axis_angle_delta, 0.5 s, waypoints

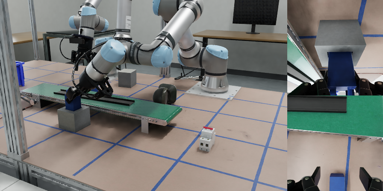R 414 -213 140, 29 3 -96, 8 -100 -1, 74. L 737 4 120, -3 -70 -71, 100 -4 0, 46. Camera 1584 780 505, -83 -45 -32, -48 88 0

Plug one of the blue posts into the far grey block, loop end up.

right position: 0.0 0.0 0.0; rotation: -0.68 0.36 0.64 0.1; gripper: 7.4
left position: 0.0 0.0 -1.0; gripper: 7.4
